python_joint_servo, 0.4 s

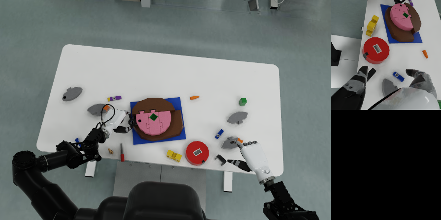R joints 56 -96 -19 120 -83 -44 16, 297 -282 177, 26 64 -72, 94 0 34, 61, tips 20 115 191, 22 191 203, -4 127 155, -24 136 149, -45 144 144. L joints -54 44 1 -100 81 21 29, 421 148 42, 17 -73 -66, 97 23 0, 34, tips 10 104 201, 8 172 215, 23 124 157, 41 135 149, 59 146 140. Camera 66 -23 1223, 34 1 -94, 9 -100 2
right.servo_j([0.972, -1.678, -0.328, 2.093, -1.443, -0.773, 0.274])
right.gripper.move(0.061)
right.move_thumb(0.020, 0.115, 0.191)
right.move_index(0.022, 0.191, 0.203)
right.move_middle(-0.004, 0.127, 0.155)
right.move_ring(-0.024, 0.136, 0.149)
right.move_little(-0.045, 0.144, 0.144)
left.servo_j([-0.939, 0.769, 0.011, -1.748, 1.422, 0.370, 0.509])
left.gripper.move(0.034)
left.move_thumb(0.010, 0.104, 0.201)
left.move_index(0.008, 0.172, 0.215)
left.move_middle(0.023, 0.124, 0.157)
left.move_ring(0.041, 0.135, 0.149)
left.move_little(0.059, 0.146, 0.140)

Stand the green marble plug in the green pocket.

right.servo_j([0.984, -1.663, -0.303, 2.077, -1.454, -0.730, 0.242])
right.gripper.move(0.064)
right.move_thumb(0.019, 0.116, 0.191)
left.servo_j([-0.952, 0.794, 0.006, -1.776, 1.411, 0.355, 0.514])
left.gripper.move(0.040)
left.move_thumb(0.010, 0.104, 0.200)
